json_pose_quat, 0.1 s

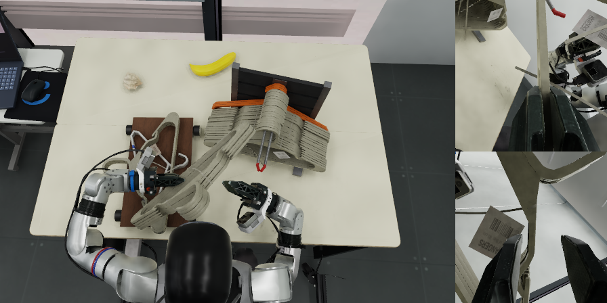R 220 -50 328, 24 83 51, -29 -44 85, 33. L 257 80 240, 8 -99 -12, -59 -15 79, 6. Camera -11 -45 1102, 38 0 -93, 1 -100 0
{"right": {"position": [0.220, -0.050, 0.328], "rotation": [0.189, 0.034, 0.496, 0.847], "gripper": 0.033}, "left": {"position": [0.257, 0.080, 0.240], "rotation": [0.619, 0.720, -0.209, 0.235], "gripper": 0.006}}

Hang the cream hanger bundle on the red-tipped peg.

{"right": {"position": [0.221, -0.051, 0.328], "rotation": [0.185, 0.039, 0.492, 0.850], "gripper": 0.034}, "left": {"position": [0.255, 0.078, 0.245], "rotation": [0.630, 0.711, -0.212, 0.232], "gripper": 0.000}}
